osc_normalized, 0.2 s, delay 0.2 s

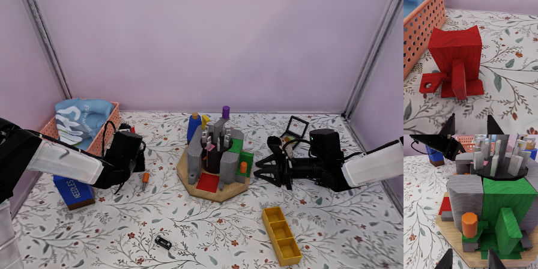R 347 -141 105, 25 92 -31, 96 -27 0, 35. L 432 253 68, 84 12 -53, 14 -99 -1, 34. Camera -171 12 679, 76 2 -65, 2 -100 0

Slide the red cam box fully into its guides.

[-0.002, 0.000, 0.001, 0.000, 0.000, 0.000, 0.25, -0.002, 0.001, 0.005, 0.003, -0.005, -0.002, 0.30]
